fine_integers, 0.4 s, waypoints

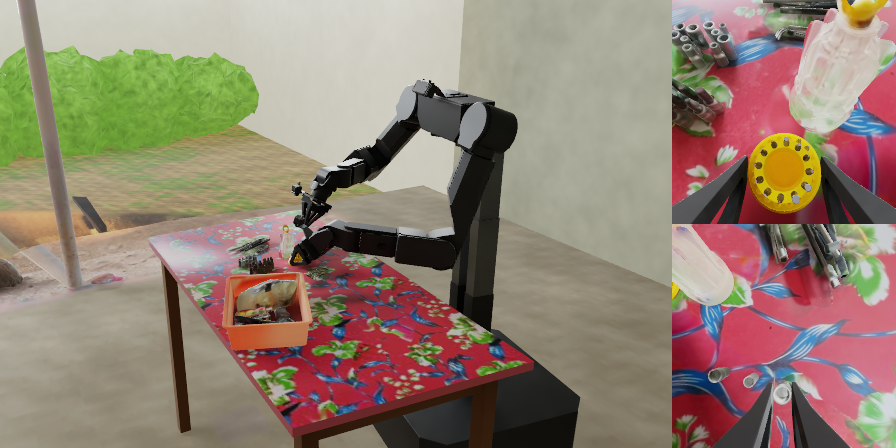R 391 -242 63, 50 11 -86, 20 -98 -1, 14. L 473 -66 15, 48 -57 -67, -77 -64 0, 55. Camera 993 1686 795, -32 -88 -34, -94 34 0
39096,-24169,6258,-29580,-2895,-8180,1370,47261,-6639,1505,23460,-11023,10461,5464

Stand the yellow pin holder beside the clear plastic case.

38794,-24163,3508,-29471,-2817,-8377,0,47200,-6905,1709,23388,-11013,10582,1358
